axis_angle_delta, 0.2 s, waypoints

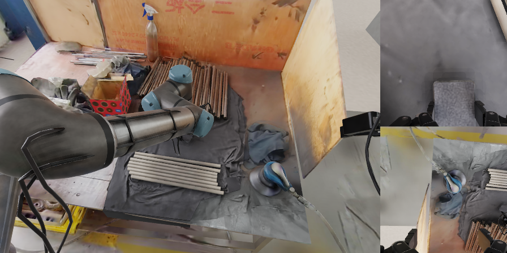R 375 -356 424, 48 2 -88, -4 100 0, 88. L 655 44 25, 0 0 -100, -91 41 0, 58. Camera 78 -43 754, 65 7 -76, 10 -99 0

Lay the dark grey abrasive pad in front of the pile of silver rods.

left position: -0.1 -0.1 -1.6; rotation: -0.36 -0.93 0.01 0.1; gripper: 4.6
